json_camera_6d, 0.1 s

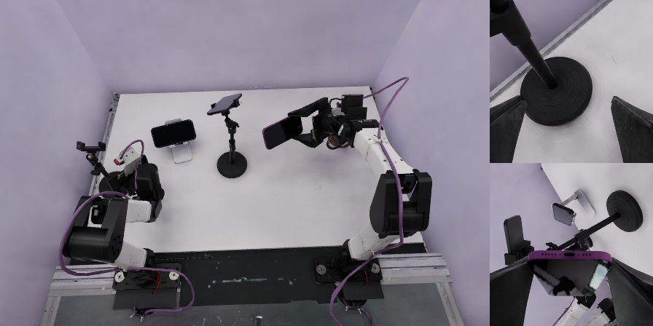R 161 -121 948, -66 -19 73, 24 86 44, 72. L -406 47 1008, -76 -41 50, 64 -55 53, 85. Camera 963, -1 -52 -85
{"right": {"position": [0.161, -0.121, 0.948], "rotation": [0.713, -0.466, 0.523, 0.238, 0.864, 0.444], "gripper": 0.072}, "left": {"position": [-0.406, 0.047, 1.008], "rotation": [-0.058, -0.730, -0.681, 0.643, -0.549, 0.534], "gripper": 0.085}}

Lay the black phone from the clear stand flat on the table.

{"right": {"position": [0.161, -0.121, 0.948], "rotation": [0.713, -0.468, 0.522, 0.240, 0.863, 0.445], "gripper": 0.031}, "left": {"position": [-0.389, 0.026, 1.013], "rotation": [0.081, -0.815, -0.574, 0.769, -0.315, 0.556], "gripper": 0.086}}
